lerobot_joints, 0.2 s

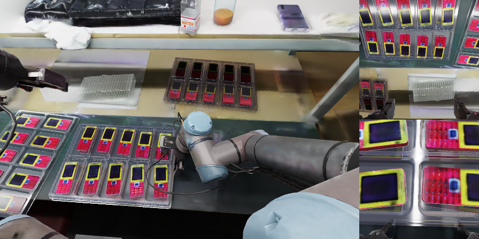R joints 113 -73 128 -152 -76 115, 360 62 7, 0 26 -97, 100 0 0, 88. L joints 71 -126 113 -103 -81 -16, 379 363 415, 48 1 -88, 0 100 0, 88. Camera 65 -3 754, 56 7 -83, 7 -100 -4
{"right_j1.pos": 113.1, "right_j2.pos": -72.5, "right_j3.pos": 128.1, "right_j4.pos": -151.9, "right_j5.pos": -75.8, "right_j6.pos": 114.7, "right_grip.pos": 100, "left_j1.pos": 71.2, "left_j2.pos": -126.0, "left_j3.pos": 112.6, "left_j4.pos": -103.4, "left_j5.pos": -80.8, "left_j6.pos": -16.1, "left_grip.pos": 100}

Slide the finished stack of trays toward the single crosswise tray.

{"right_j1.pos": 113.1, "right_j2.pos": -72.7, "right_j3.pos": 128.0, "right_j4.pos": -151.8, "right_j5.pos": -76.0, "right_j6.pos": 114.5, "right_grip.pos": 100, "left_j1.pos": 71.2, "left_j2.pos": -126.0, "left_j3.pos": 112.6, "left_j4.pos": -103.4, "left_j5.pos": -80.8, "left_j6.pos": -16.1, "left_grip.pos": 100}
